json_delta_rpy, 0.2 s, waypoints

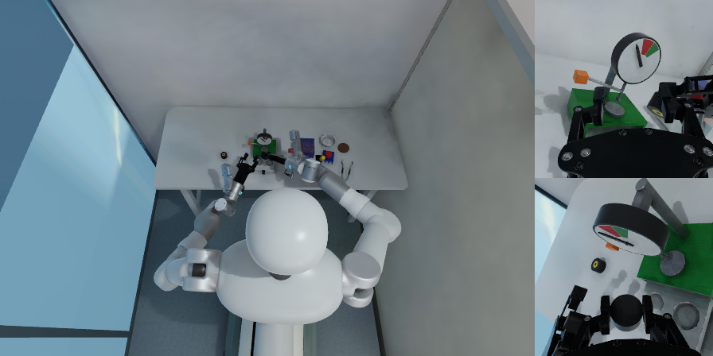R 578 75 121, 54 72 -44, 38 -67 -63, 31. L 554 150 123, 92 -35 18, -40 -83 39, 49. Camera -165 26 1303, 46 3 -89, 7 -100 0

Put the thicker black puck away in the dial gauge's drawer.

{"right": {"position": {"x": -9.0, "y": 1.1, "z": 11.4}, "rotation": {"roll": 7.3, "pitch": 6.2, "yaw": -0.1}, "grip": 0.29}, "left": {"position": {"x": -21.7, "y": -9.2, "z": 2.5}, "rotation": {"roll": -8.4, "pitch": -2.9, "yaw": -2.3}, "grip": 0.71}}
